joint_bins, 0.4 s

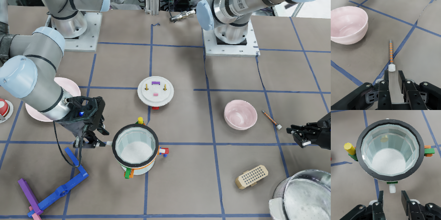R joints 89 -70 104 -129 -66 -81, 588 -136 127, 7 41 -91, 98 -17 -1, 34. L joints -59 -132 -76 -105 88 -182, 513 513 52, -58 -39 -72, -56 83 0, 20. Camera 876 14 801, -50 5 -86, 1 100 5

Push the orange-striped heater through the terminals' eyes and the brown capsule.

128 128 128 128 128 128 98 127 128 116 138 129 128 98
